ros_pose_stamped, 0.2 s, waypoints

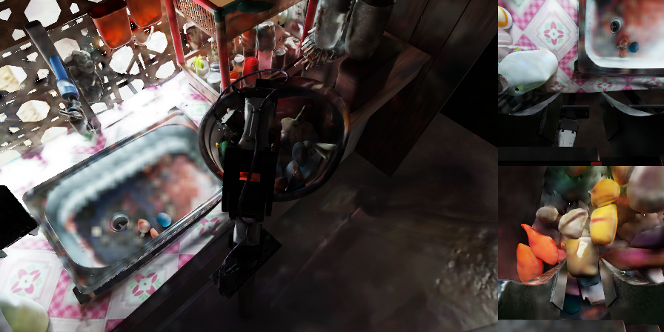R 161 -415 144, 18 3 -98, 22 -97 2, 49. L 280 152 311, 45 0 -90, 0 -100 0, 59. Camera -199 -4 941, 38 -39 -84, -70 -71 2
right_pose: {position: {x: 0.1613, y: -0.4154, z: 0.1436}, orientation: {x: -0.989, y: -0.113, z: -0.091, w: 0.002}}
right_gripper: {position: 0.0492}
left_pose: {position: {x: 0.2799, y: 0.1517, z: 0.3106}, orientation: {x: 0.973, y: -0.002, z: 0.229, w: 0.002}}
left_gripper: {position: 0.0589}

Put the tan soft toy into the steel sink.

right_pose: {position: {x: 0.1633, y: -0.4143, z: 0.1359}, orientation: {x: -0.990, y: -0.117, z: -0.083, w: 0.013}}
right_gripper: {position: 0.0364}
left_pose: {position: {x: 0.2790, y: 0.1520, z: 0.3106}, orientation: {x: 0.973, y: 0.000, z: 0.230, w: 0.000}}
left_gripper: {position: 0.0580}
